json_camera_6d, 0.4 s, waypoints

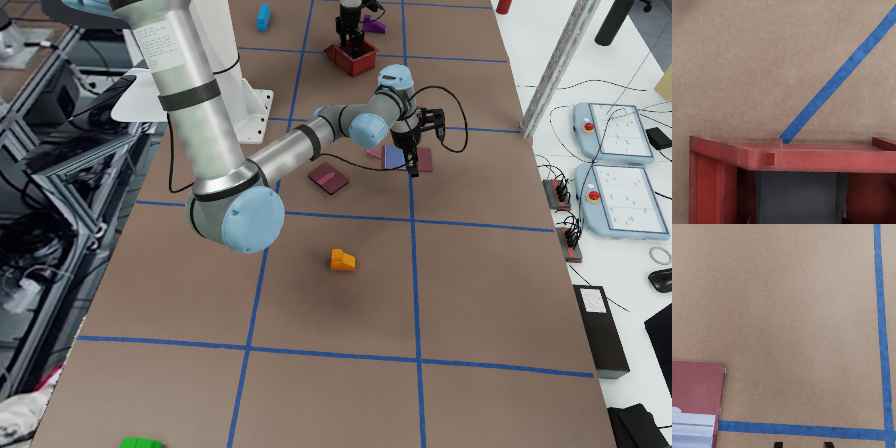R 218 -153 1221, 28 57 77, -3 81 -59, 31. L 49 -660 1651, -1 59 81, 59 66 -47, 65. Camera 1001, 1 -59 -81
{"right": {"position": [0.218, -0.153, 1.221], "rotation": [0.960, -0.140, -0.244, -0.031, 0.809, -0.587], "gripper": 0.031}, "left": {"position": [0.049, -0.660, 1.651], "rotation": [0.806, -0.473, 0.355, 0.591, 0.656, -0.469], "gripper": 0.065}}

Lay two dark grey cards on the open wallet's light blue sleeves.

{"right": {"position": [0.218, -0.153, 1.221], "rotation": [0.960, -0.140, -0.244, -0.031, 0.809, -0.587], "gripper": 0.031}, "left": {"position": [0.050, -0.653, 1.660], "rotation": [0.806, -0.473, 0.355, 0.592, 0.656, -0.469], "gripper": 0.065}}
